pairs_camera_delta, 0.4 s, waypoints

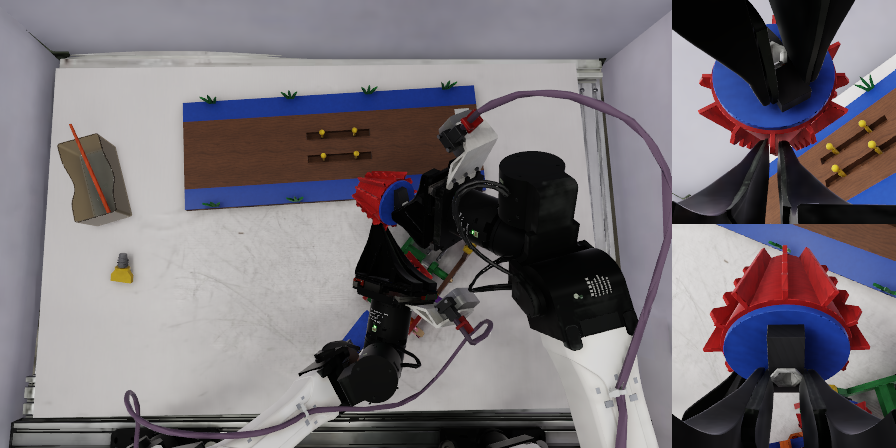R 96 -20 579, -62 -38 69, 78 -39 49, 17. L 68 10 603, 15 -99 -4, 72 9 69, 3. Camera 841, 1 -13 -99

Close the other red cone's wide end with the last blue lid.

R: position x=-2 y=+1 z=-5 rotation rx=-16.3 ry=-10.2 rz=+17.9 grip=-17 | L: position x=+1 y=+1 z=+0 rotation rx=+0.1 ry=+0.4 rz=+0.4 grip=-3
